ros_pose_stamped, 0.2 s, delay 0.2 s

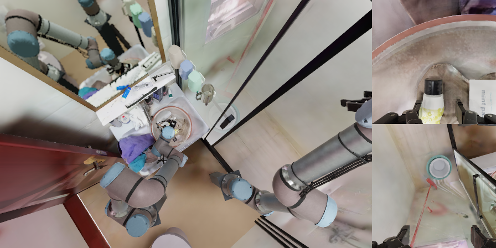R 262 -674 842, 46 1 -89, -2 100 1, 88. L 485 -9 67, 15 -1 -99, 93 35 14, 52. Camera 228 -50 1459, 20 -7 -98, -31 -95 0
right_pose: {position: {x: 0.2619, y: -0.6739, z: 0.8423}, orientation: {x: -0.007, y: 0.971, z: 0.006, w: 0.240}}
right_gripper: {position: 0.0875}
left_pose: {position: {x: 0.4848, y: -0.0093, z: 0.0672}, orientation: {x: 0.568, y: 0.820, z: 0.040, w: 0.066}}
left_gripper: {position: 0.0517}

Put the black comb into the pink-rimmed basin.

left_pose: {position: {x: 0.4827, y: -0.0079, z: 0.0847}, orientation: {x: 0.568, y: 0.820, z: 0.042, w: 0.066}}
left_gripper: {position: 0.0516}
